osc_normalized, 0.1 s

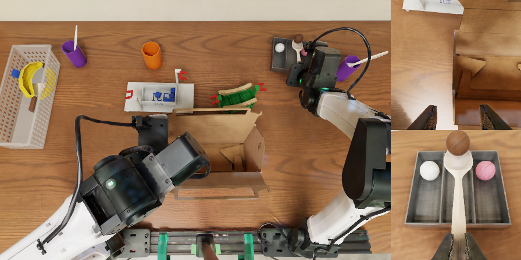R 510 -302 89, 76 -11 -63, -15 -99 0, 10. L 192 105 242, 51 2 -86, 6 -100 1, 35. Camera 61 33 788, 33 -1 -94, 0 -100 1

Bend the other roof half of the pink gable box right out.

[0.000, 0.000, 0.000, 0.000, 0.000, 0.000, 1.00, 0.010, -0.009, -0.028, -0.010, -0.006, -0.007, 0.23]
